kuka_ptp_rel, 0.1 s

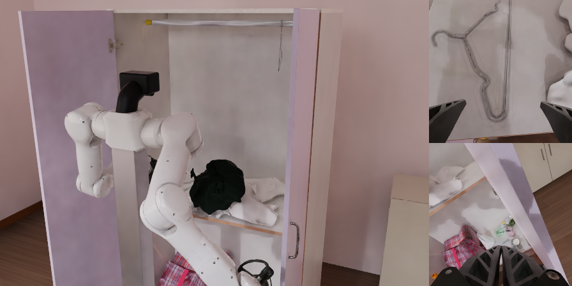R joints -154 -74 128 -74 59 -8 60, 26 -478 96, 90 3 -44, -21 -86 -47, 0. L joints 79 -78 -94 -80 0 48 -12, 543 287 103, 67 -3 -74, -6 -100 -1, 76. Camera -1102 -877 944, 85 44 -29, 46 -89 0

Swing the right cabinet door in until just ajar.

R: PTP_REL {A1 1.02, A2 3.77, A3 0.16, A4 4.18, A5 -0.13, A6 1.12, A7 1.56}
L: PTP_REL {A1 3.69, A2 -0.87, A3 -1.36, A4 -3.73, A5 -0.55, A6 -3.57, A7 0.61}
L: GRIP(77.8)
